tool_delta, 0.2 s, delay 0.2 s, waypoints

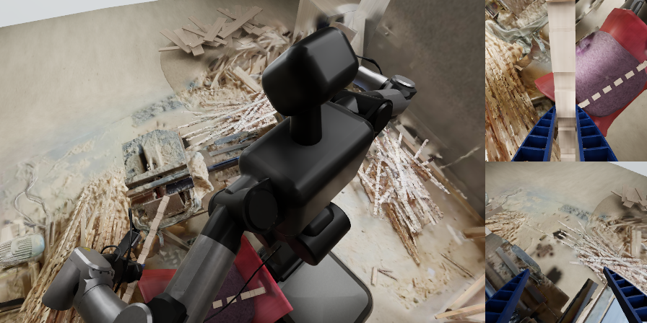R 177 783 951, -72 58 38, 44 -4 90, 102. L -353 872 123, 13 97 22, 95 -6 -30, 25. Camera 1017, 0 85 52, 100 0 0

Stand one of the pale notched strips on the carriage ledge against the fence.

L565497464490506493475
